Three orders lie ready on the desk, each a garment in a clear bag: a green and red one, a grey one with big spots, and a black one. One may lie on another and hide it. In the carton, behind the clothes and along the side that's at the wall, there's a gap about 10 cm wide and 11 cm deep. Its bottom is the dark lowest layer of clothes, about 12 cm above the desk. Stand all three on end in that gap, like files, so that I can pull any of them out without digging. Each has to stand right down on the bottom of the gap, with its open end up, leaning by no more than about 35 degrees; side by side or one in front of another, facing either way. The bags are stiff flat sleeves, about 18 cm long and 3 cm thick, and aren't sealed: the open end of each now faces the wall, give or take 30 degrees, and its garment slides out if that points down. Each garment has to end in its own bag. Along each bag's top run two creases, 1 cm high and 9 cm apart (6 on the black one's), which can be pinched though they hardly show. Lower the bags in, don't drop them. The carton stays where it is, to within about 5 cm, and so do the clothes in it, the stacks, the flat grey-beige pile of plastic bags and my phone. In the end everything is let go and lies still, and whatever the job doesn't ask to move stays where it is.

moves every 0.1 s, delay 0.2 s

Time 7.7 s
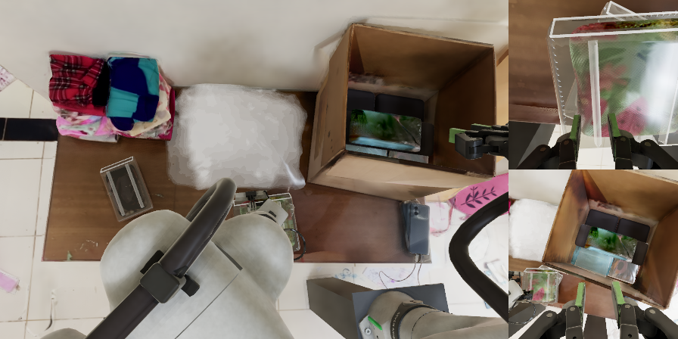C577 R591643299487590542597504523036e607592152 L509765260500600500599500513036e488597237

R450497523496478503500 L504508504
R455497521496480503500 L504507504
R454497521496479504500 L503507504
R453497521496478504500 L503508504
R460497518497481504500 L503508504
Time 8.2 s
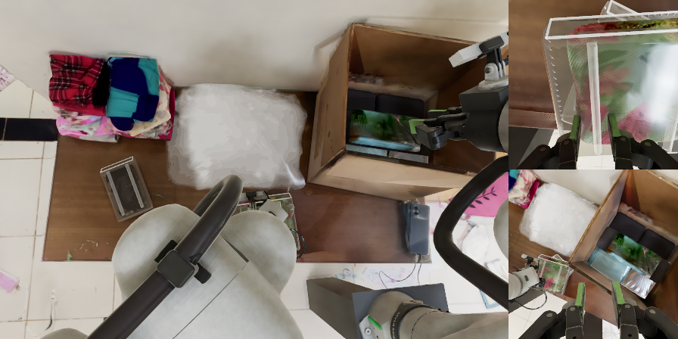C577 R574644305477592533589506546036e613584165 L509768260500600500599500513036e489600238

R458497519497479504500 L503508504499500500464
R455498518497477504500 L503507504499500500464
R464497515497482504500 L503507504499500500465
R462497515497480504500 L501508501499500500482
R460497514496477504500 L501507501498500500490
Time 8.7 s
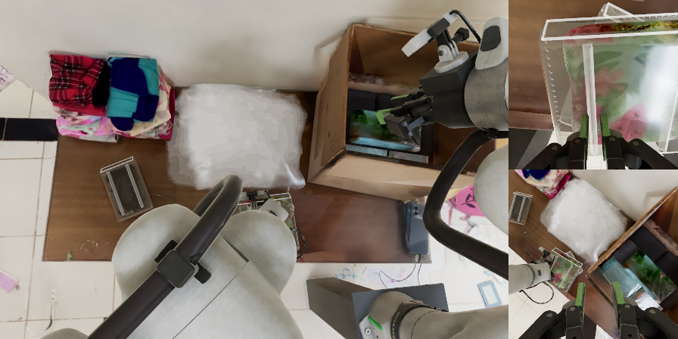C577 R560645310468592523574509566036e615577179 L510768261500600501599500513014e489600238

R457497514497473505500 L501505501498500500490
R455497515497472505500 L501504501498500500490
R457498515497472505500 L501496501
R459498514498472505500 L501489501
R464497513498473505500 L500474502
